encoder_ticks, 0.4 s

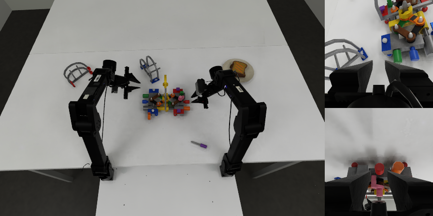R joints 5 106 85 -62 -38 -78, 352 -154 57, 3 64 -77, -100 5 0, 30. L joints -3 114 93 -47 47 -92, 433 137 91, 21 -75 -63, -93 5 -37, 25. Camera -170 9 908, 49 0 -87, -3 -100 -2
2106,3257,3016,1342,1615,1161,30,2013,3341,3102,1517,2578,1002,25

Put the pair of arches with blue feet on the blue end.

2106,3257,3016,1342,1615,1161,29,2003,3335,3135,1683,2530,1005,23
